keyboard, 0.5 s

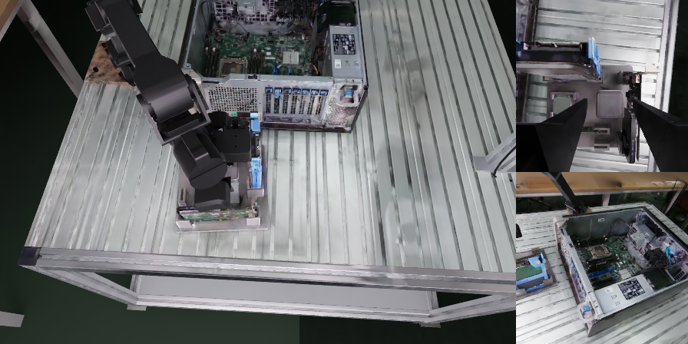R -60 609 307, 35 94 2, 4 0 -100, 54. Camera 749, 0 89 46, 100 0 0

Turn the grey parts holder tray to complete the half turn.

> d4 f8
